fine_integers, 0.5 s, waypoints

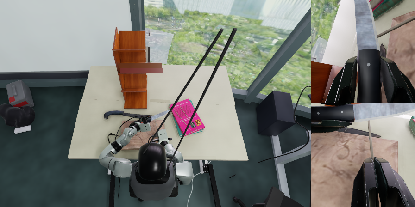R 260 -25 91, 87 28 -40, 31 -95 1, 3. L 340 43 96, 69 -63 -37, -62 -24 -74, 27. Camera -176 2 1170, 51 0 -86, 3 -100 2
26026,-2538,9135,-24685,-4025,-16183,251,33981,4292,9617,-16860,18648,-17048,2668

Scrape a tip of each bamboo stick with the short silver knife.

25968,-2495,9222,-24603,-3978,-16177,0,37211,5740,11213,-18062,16877,-16088,0
